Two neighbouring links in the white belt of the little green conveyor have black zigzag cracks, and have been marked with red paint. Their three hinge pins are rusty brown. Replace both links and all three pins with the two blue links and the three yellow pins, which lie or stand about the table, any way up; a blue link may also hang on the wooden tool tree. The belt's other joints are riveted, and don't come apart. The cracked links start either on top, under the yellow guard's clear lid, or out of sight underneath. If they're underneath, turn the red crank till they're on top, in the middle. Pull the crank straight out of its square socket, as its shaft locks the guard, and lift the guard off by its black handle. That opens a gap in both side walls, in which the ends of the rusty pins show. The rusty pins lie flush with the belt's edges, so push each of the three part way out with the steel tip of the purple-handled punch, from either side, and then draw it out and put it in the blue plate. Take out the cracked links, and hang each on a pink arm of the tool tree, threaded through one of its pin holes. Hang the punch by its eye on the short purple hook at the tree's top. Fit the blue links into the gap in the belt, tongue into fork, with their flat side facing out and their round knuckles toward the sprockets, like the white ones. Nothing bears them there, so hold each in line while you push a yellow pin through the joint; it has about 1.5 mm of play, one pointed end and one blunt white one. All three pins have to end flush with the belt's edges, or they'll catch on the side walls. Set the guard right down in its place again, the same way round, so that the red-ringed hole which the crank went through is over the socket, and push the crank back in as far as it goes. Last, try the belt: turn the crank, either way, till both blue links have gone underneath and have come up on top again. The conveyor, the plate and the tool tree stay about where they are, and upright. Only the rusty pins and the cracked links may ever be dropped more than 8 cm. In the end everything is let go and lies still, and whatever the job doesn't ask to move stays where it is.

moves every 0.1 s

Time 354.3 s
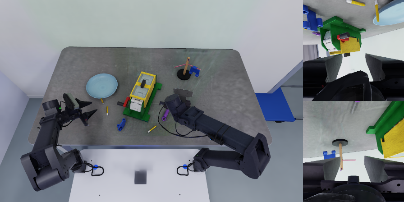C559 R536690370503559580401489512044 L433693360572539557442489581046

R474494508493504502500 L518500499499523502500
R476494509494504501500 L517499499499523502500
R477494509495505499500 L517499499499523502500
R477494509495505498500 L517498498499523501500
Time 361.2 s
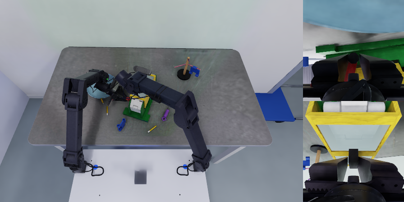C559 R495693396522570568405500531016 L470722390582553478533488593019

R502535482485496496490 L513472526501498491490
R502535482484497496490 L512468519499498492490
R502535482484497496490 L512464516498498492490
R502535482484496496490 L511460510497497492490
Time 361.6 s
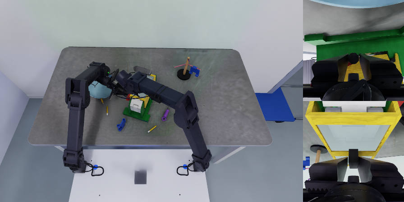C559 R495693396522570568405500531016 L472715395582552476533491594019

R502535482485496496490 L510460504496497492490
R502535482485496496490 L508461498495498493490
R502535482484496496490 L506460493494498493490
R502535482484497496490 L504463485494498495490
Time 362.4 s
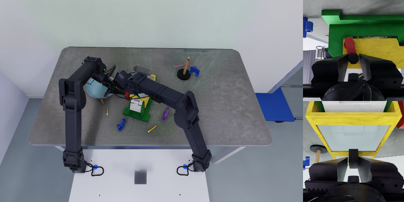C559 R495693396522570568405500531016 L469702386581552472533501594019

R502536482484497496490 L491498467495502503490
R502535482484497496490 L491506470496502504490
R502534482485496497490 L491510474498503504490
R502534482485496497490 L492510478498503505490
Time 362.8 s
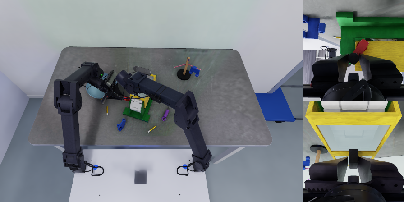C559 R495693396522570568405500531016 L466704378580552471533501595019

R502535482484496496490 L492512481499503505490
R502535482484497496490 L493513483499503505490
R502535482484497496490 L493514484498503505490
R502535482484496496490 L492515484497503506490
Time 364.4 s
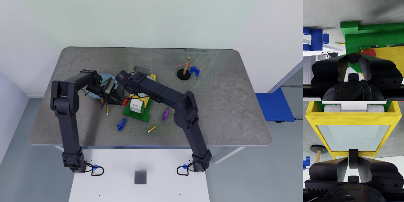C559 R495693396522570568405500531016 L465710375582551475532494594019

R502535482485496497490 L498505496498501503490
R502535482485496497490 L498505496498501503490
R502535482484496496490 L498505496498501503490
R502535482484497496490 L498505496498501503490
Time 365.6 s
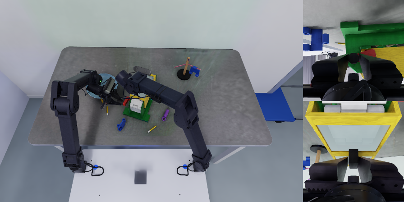C559 R495693396522570568405500531016 L465710374582552475532494595019

R503534482485496496490 L498504496499501503490
R502535482484496496490 L498504496499501503490
R502535482484496496490 L498504496499501503490
R502535482484496496490 L498503496499502503490
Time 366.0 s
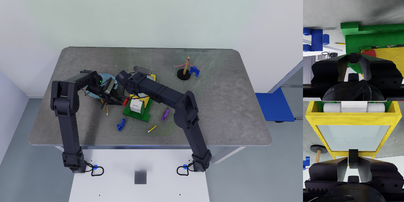C559 R495693396522570568405500531016 L465711374582552475532494595019

R502535482484496496490 L498503496499502503490
R502535482484496496490 L498504496498501503490
R502535482484496496490 L497505495498502503490
R502535482484496496490 L498508496499502503490
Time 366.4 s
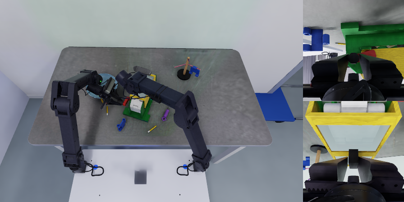C559 R495693396522570568405500531016 L465711374582552475532495595019

R502535482484496496490 L498511497499501503490
R502535482484496496490 L498513498
R502534482485496497490 L499513499500501502490
R502534482484496497490 L499513500
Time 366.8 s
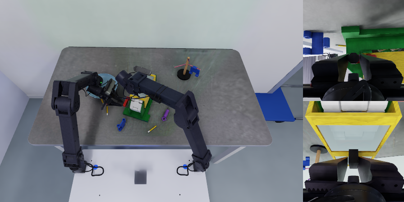C559 R495693396522570568405500531016 L465714374582552475532495595019

R502535482484496496490 L500512501501501501490
R502535482484496496490 L500509500
R502535482484496496490 L499506500
R502535482484496496490 L499504500
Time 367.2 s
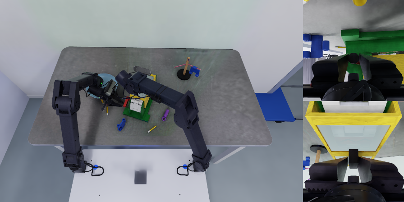C559 R495693396522570568405500531016 L465715374582552475532495595019

R502535482484496496490 L499504499
R502535482484496496490 L499504499
R502535482484496496490 L499504500
R502535482484496496490 L499504500
R502535482484496496490 L499504499
R502524487489497498490 L499504499501501502526
R501513492493498499490 L499504500501501502526
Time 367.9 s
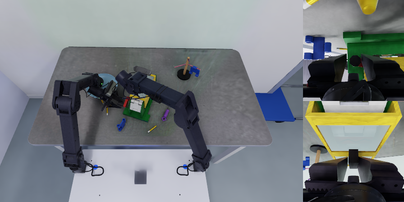C559 R495693396522570568405500531016 L464717373579555473534497594034

R500504497497499499490 L492490505501500498517
R501496502501500500490 L485472513502498493500
R501497502 L492473513504498489539
L503481511505499486539
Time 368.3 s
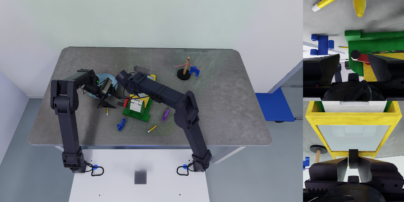C559 R495693396522570568405499531016 L459713375581553473534495594067

L510486510506500486524
L509487510506499488506
L510488510506499489500
L510490510506499489500
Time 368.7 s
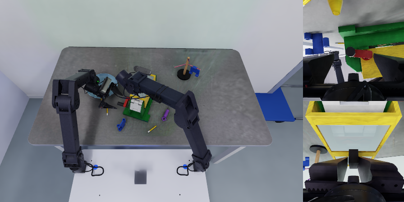C559 R495693396521571568405499531016 L462711377585546474535487593082

L511491509506499489500
L509491508505498490500
L506491508504498492500
L504492507503498494500
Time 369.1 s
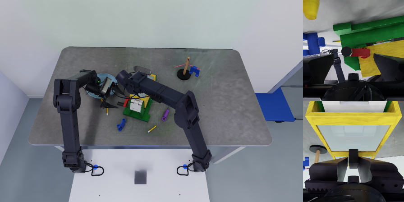C559 R495693396521571568405499531016 L463711378588541475534483592082

L503493506503498496500
L503492506502498496500
L503492506502498496500
L502493505502499497500
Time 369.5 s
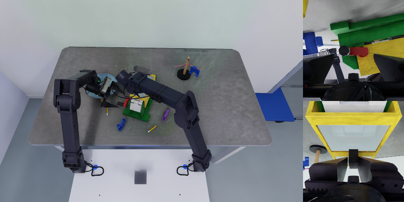C559 R495693396521571568405499531016 L464710379589540476533481592082

L501496502
L500498501
hold
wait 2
L509504498501499499500
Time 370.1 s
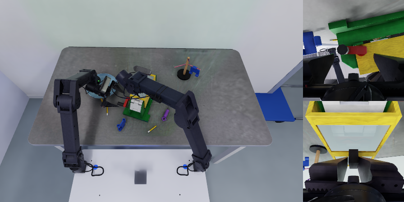C559 R495693396521571568405499531016 L464709379589539477532480592082

L518508495
L524510496
L523510497
L513506500
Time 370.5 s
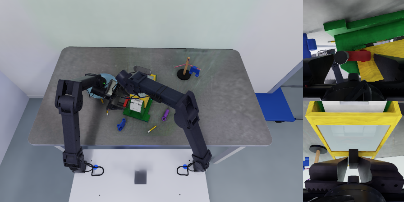C559 R495693396521571568405499531016 L472713377590538477532479592082

L505502502
L501500502501499499472
L501500501501500499472
L500500501501500500484
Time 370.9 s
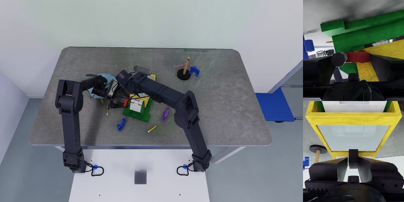C559 R495693396521570568405499531016 L473713377590538478532478592064

L500501500500500500491
L500501500500500500491
L500501500500500500491
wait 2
L492501503
L483501506
L478501507
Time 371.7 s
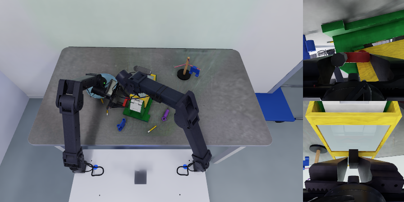C559 R495693396521570568405499531016 L470713378590537478532478592064

L477501507
L484501506
L493501502
L494501500
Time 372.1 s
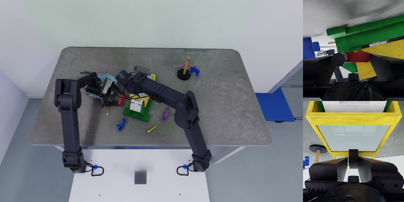C559 R495693396521570568405499531016 L465713380590537479531477592063

L493501501
L491501502
L492501502
L492501501
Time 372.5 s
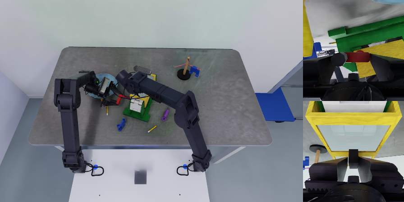C559 R495693396521570568405499531016 L462713381590537479531477592063

L493501501
L495501500
L498501499
hold
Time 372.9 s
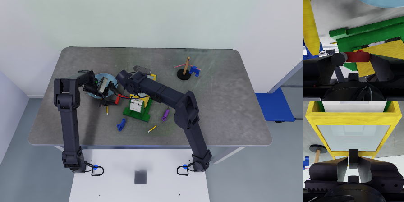C559 R495693396521570568405499531016 L460713382590537479531477592063

hold
hold
hold
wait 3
R500491499
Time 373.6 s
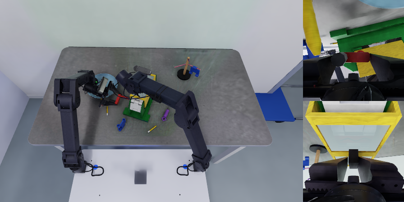C559 R495693396521570568405499531016 L460713382590538478532478592063

R500482499
R500472499
R500469498
R500468497
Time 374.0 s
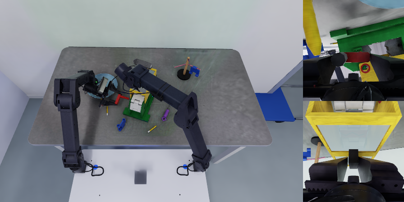C559 R495680397522569569405499531016 L460713381590538478532478592063

R499468496
R498474495
R508483495
R517490496497498500490
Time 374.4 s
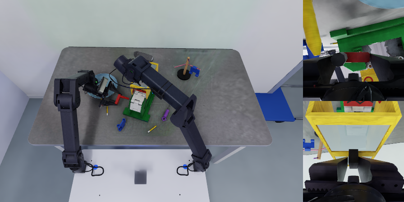C559 R499670397524569568405502531016 L460713381590538478532478592063

R524494500498497501490
R524496501499497503490
R520499502499496504490
R519500502499495505490
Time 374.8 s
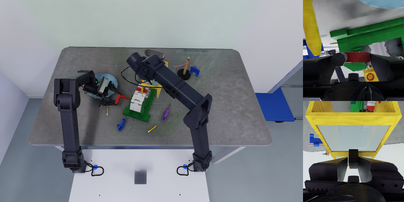C559 R512668397524569568404504529016 L460713381590538478532478592063

R519500502499495505490
R519498502500495505490
R519498502500495504490
R519499503500495504490
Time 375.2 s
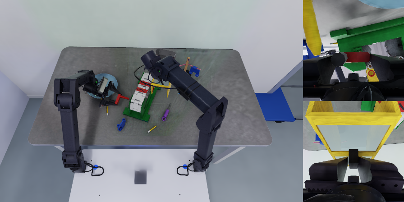C559 R524667398522569569404504526016 L460713381590538478532478592063

R519498503500495505490
R519498503500495505490
R518497503500495505490
R518498504500495505490
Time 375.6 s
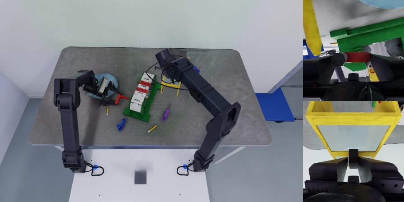C559 R536666398521570569403505524016 L460713381590538478532478592063

R518498504500494505490
R518497504501494505490
R518496504501494505490 L489496501499497500490
R517496505501494505490 L478492502499493500490
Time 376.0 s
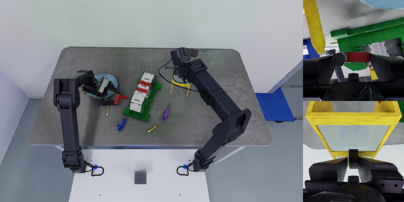C559 R548665399519570569402505522016 L458712382590538480530479593063

R517496505501494505490 L471489503498491500490
R517496505501493505490 L470488504499490500490
R517495506502493505490 L472489502498491500490
R517495507502493505490 L472488503499491500490
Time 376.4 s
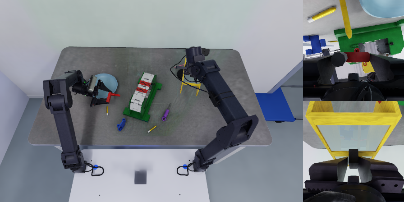C559 R560665399517571568402505519016 L446709383592537491517481597063

R520494507503493505490 L469487503498490500490
R523493507503492505490 L466487504498489500490
R524492507503492505490 L465487504498488499490
R512493507503493505490 L476490502499492499490
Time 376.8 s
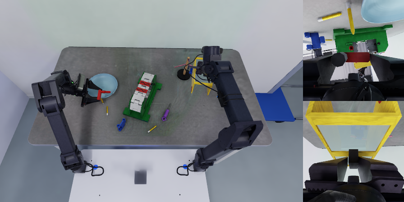C559 R574664400515572568401505516016 L433705384593537503503483599063

R508493508504493505490 L479491504499492499490
R511491508504492505490 L477491507499490499490
R518491509504493505490 L472492510498486499490
R518491510504493504490 L471492512498485499490
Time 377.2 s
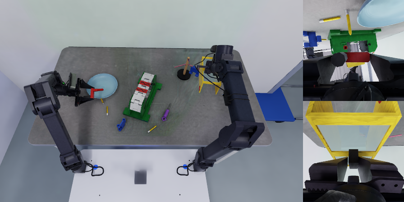C559 R584663400513572568401505514016 L424703386592538515490486599063

R516496512504492504490 L473495514499485499490
R515498514504491505490 L472496516499484499490
R514500518504491505490 L472497518499483499490
R513502521505491504490 L473498519498482498490
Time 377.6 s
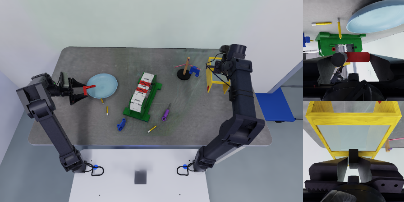C559 R595666403510573567401505510016 L413703391587539531471489595063

R510505523506490504490 L473499519498482498490
R508506525506490504490 L472499520499482498490
R505507528506491504490 L472498521499482498490
R502509529506491504490 L472498521500482498490
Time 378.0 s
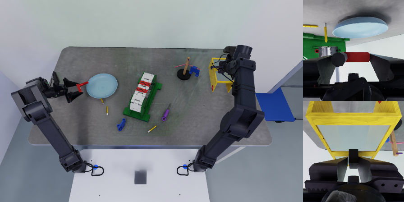C559 R602672409507574567400505505016 L402705397578540548450494586063

R501510529506491505490 L472498521500482499490
R501510529506491505490 L471497521500482499490
R502509529507491504490 L470498521499482500490
R501510529507491504490 L469499521499482500490
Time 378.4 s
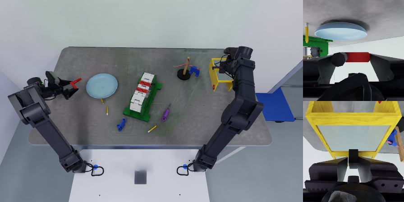C559 R607680417503574567400504500016 L392706403566541563431498573063

R501510530506491504490 L470500521499482500490
R501510530506491504490 L470500521500482501490
R501510529506491504490 L473502523500481501490
R501510528506491504490 L475504525500481501490
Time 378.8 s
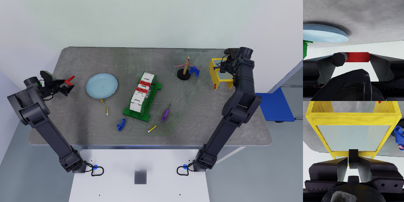C559 R612688425500574567400504495016 L382708409550544575416501555063

R501511529506491505490 L480509528500481501490
R501511529506491505490 L484512528500482501490
R501512528506491505490 L489514528500482501490
R500512528506491505490 L491514527501483501490
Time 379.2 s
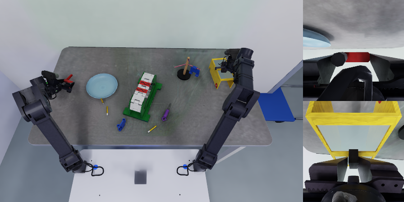C559 R617696433496574568401504490016 L378716418532548582406504535063

R500512528506491505490 L494514527501484501490
R499512526505491505490 L494513526501484501490
R494505518505492505490 L494505519502489501490
R492505515505493505490 L494502516504492502490
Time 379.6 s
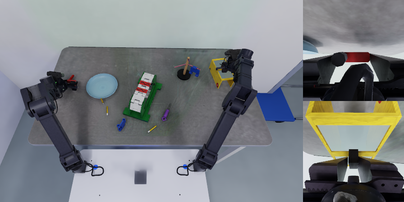C559 R621702438494574567401504486016 L377723424519551584402505520063

R492505516505493505490 L493503515504493502490
R493507517505494505490 L496505514504494502490
R491506513505494506490 L497502512504495502490
R489503511505494506490 L496499510504496502490
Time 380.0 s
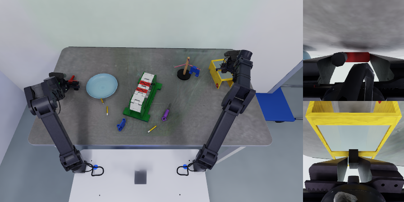C559 R622707441492574567401504484016 L377728427514552585401505513063

R489501510506494505490 L496498508504498502490
R488501510506495505490 L496498506504499502490
R488501509506495505490 L496499506505499502490
R488501509506495505490 L497501505504499502490
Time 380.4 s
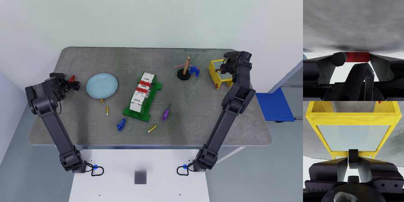C559 R622709442492573568401504483016 L377729428513550586401504513063

R488503508505496505490 L497502504503499502490
R489502507504496505490 L498502503
R489501506503496505490 L498501502
R488501505502496505490 L498501501
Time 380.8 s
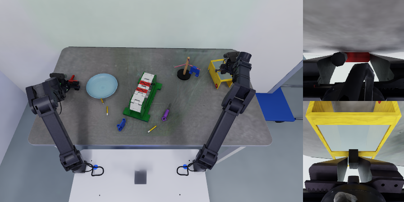C559 R622709442492572569402505483016 L376730429513549586401503513063

R488501505502496505490 L498501501
R489501505503496505490 L498501501
R488501505503496505490 L498501501
R489500505502496505490
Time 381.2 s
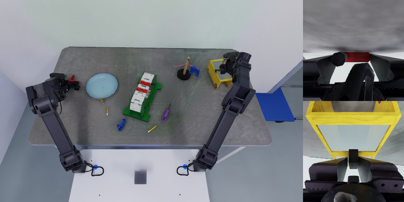C559 R621709443489571569402503482016 L376730429512549587401503513063

R492499503501498503490
R494499502
R496498502
R497498501
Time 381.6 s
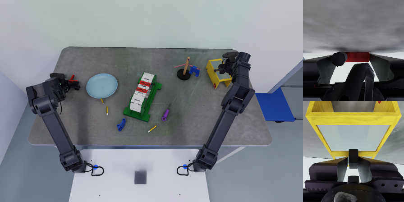C559 R619710443487571569402501480016 L376730429512548587401502513063

R499498501
R502498500
R502499500
R502499500
R502498501
R502499501
R502499500
R502499500
hold
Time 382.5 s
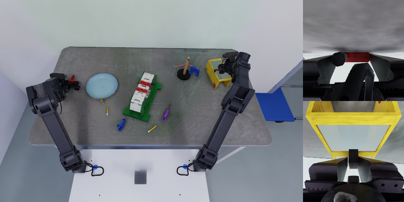C559 R619710443486570570402501480016 L376730429512548587401502512063

hold
hold
hold
R500500500500500500529 L500500500500500500520
R500499500500500500529 L500500500500500500520
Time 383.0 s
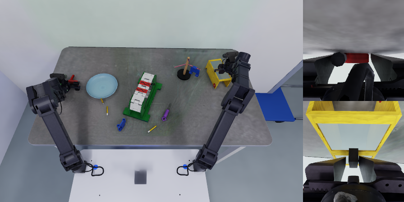C559 R619709444487570570402501480032 L376731429511549586401502511075

R500500500500500500520 L501498501501501499513
R499502498 L502496501
R499503498 L502496501
R499503499 L502497501
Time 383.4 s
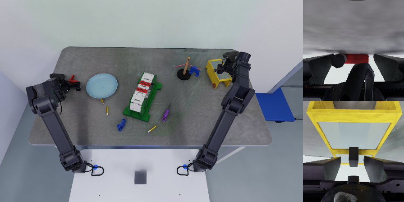C559 R619709443487570570402501480043 L376731429511549586401503511082

R499502499 L502497501
R498487498 L500493493
R498471498 L498488485
R498473499 L497489488
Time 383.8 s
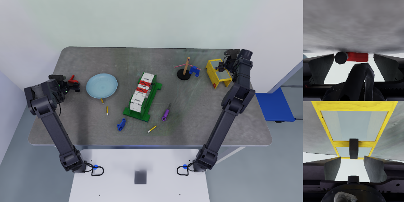C559 R619702443487570571402502480043 L375729425512549586401504511082

R489483491499502501500 L499492496
R479493483497503502500 L501497500
R476493482498504500500 L501496501
R478492484500505499500 L501496501
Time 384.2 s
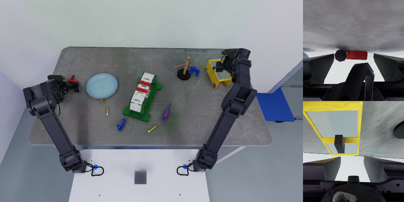C559 R612699437487571569402499483043 L375729424512549586401504511082

R480496484500506499500 L501496501
R480498483500506500500 L501497501
R479498484500506500500
R479497484500506499500
